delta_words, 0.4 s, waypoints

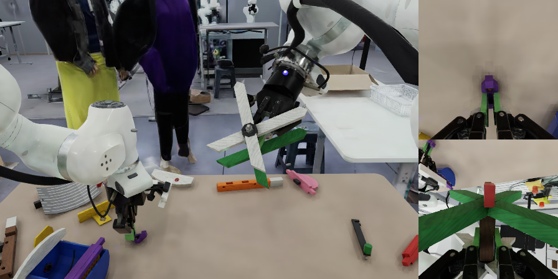R 86 279 571, -50 66 -56, 83 19 -53, 21. L -207 543 593, 1 100 0, -2 0 -100, 10. Camera 567, -1 44 90, 100 2 0

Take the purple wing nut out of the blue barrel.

R right 1 down 1 close 21 L left 1 near 1 tipaway 0 open 11
